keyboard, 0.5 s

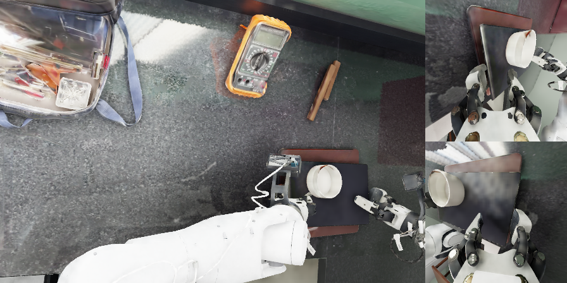R 792 784 -139, -37 83 42, 92 38 6, 62. L 577 780 -125, 69 70 19, 72 -69 -5, 42. Camera 840, 42 91 0, 91 -42 0

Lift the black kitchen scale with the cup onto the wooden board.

R> d1 f16 x2 L> d1 f14 w1 x3
